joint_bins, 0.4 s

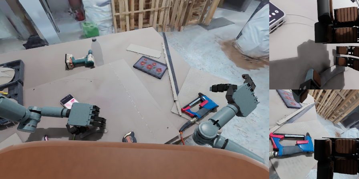R joints 113 -80 32 79 -71 -106 -54, 464 -444 207, 63 23 -74, -26 96 8, 145, tips -79 -43 124, -125 -204 92, -100 -217 86, -14 -82 61, 5 -92 53. L joints -141 -62 -121 -54 -49 -79 9, 323 206 14, 15 2 -99, 34 -94 3, 57, tips -74 72 109, -82 138 115, -59 152 113, -12 82 61, 8 92 53. Torso joints 229. Base. Camera 60 -2 688, 61 0 -79, 3 -100 3

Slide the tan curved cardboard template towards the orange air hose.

128 128 128 128 128 128 128 254 128 128 128 128 128 128 128 128 128 128 128 128 128 128 128 126 132 131 107 126 137 144 105 128 128 128 128 129 128 128 129 128 128 128 128 128 128 128 128 128 128 128
